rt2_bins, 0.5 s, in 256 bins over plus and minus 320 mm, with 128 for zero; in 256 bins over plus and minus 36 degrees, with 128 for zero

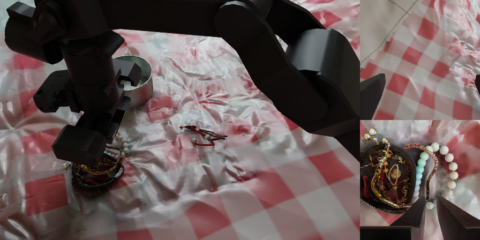R 437 -96 43, 1 1 -100, 57 -82 0, 11. L 353 309 293, 78 1 -63, 1 -100 0, 86. Camera 125 16 465, 48 -41 -78, -64 -76 0

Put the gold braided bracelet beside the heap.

0 128 127 120 129 131 134 219 128 128 128 128 128 128 0
